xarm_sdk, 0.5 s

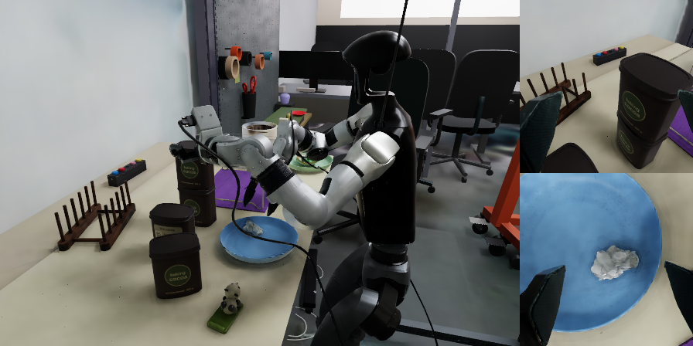R 271 91 74, 26 58 -77, 91 -42 -1, 76. L 396 186 258, 81 -56 -19, -57 -82 2, 85. Camera -10 859 506, 31 -87 -38, -94 -34 0
right.set_servo_cartesian([271.4, 90.6, 74.2, -179.3, -39.4, 65.0])
right.set_gripper_position(754)
left.set_servo_cartesian([396.2, 186.4, 258.1, 175.4, -79.0, -30.1])
left.set_gripper_position(843)

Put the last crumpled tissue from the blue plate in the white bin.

right.set_servo_cartesian([276.2, 98.8, 41.5, -179.4, -39.4, 65.1])
right.set_gripper_position(761)
left.set_servo_cartesian([396.1, 186.2, 258.2, 175.5, -79.1, -30.2])
